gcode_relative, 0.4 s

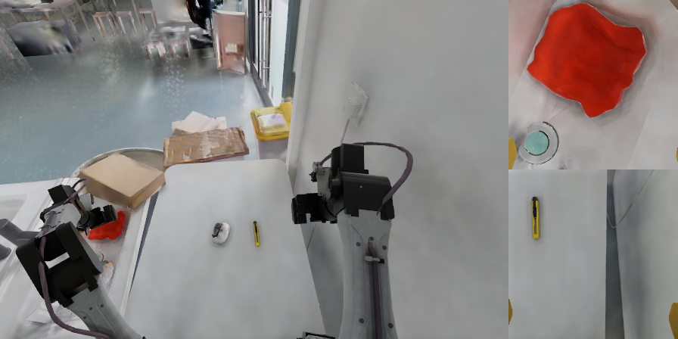R 270 -238 321, 47 0 -88, -1 -100 -1, 94. L 454 503 69, 44 19 -88, 44 -90 2, 93. Camera -57 -57 815, 70 -4 -71, -7 -100 -1

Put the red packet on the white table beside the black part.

T1 G91 G1 X0.0 Y0.0 Z0.0 A0.0 B0.0 C0.0 S94.0
T2 G91 G1 X8.4 Y-0.5 Z-55.9 A-8.2 B9.9 C8.9 S93.9
